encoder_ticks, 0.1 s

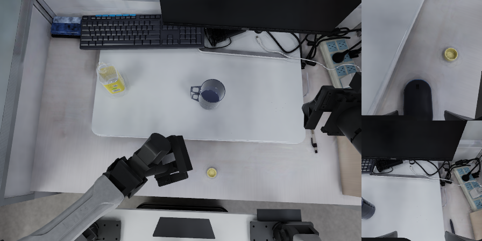R joints 0 74 83 -50 1 1, 335 -309 289, 76 -1 -64, -2 -100 0, 74. L joints -43 87 49 -19 18 23, 217 51 58, 15 -58 -80, -95 -30 3, 74. Camera 200 17 807, 20 0 -98, 1 -100 0
2049,2885,2991,1484,2057,2055,74,1558,3043,2607,1830,2258,2314,74

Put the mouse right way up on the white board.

2049,2885,2991,1484,2057,2055,74,1551,3086,2580,1931,2236,2284,74
